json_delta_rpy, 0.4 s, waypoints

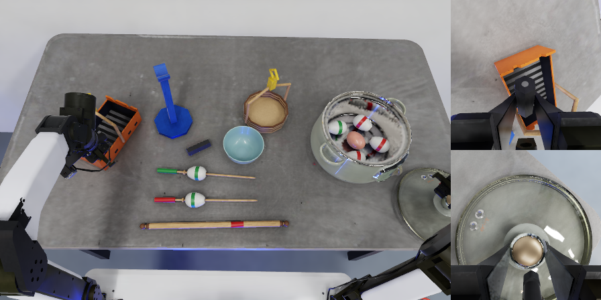R 251 -613 56, 18 -24 -95, -77 -63 1, 44. L 378 340 116, 35 24 -91, 59 70 41, 23. Camera -6 -1 852, 45 -1 -89, 1 -100 2

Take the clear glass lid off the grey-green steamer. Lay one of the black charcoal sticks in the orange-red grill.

{"right": {"position": {"x": 6.5, "y": -6.6, "z": -0.3}, "rotation": {"roll": -2.0, "pitch": -1.9, "yaw": -0.1}, "grip": 0.00}, "left": {"position": {"x": 22.2, "y": 18.8, "z": -2.5}, "rotation": {"roll": -13.9, "pitch": -6.2, "yaw": 10.6}, "grip": 0.00}}
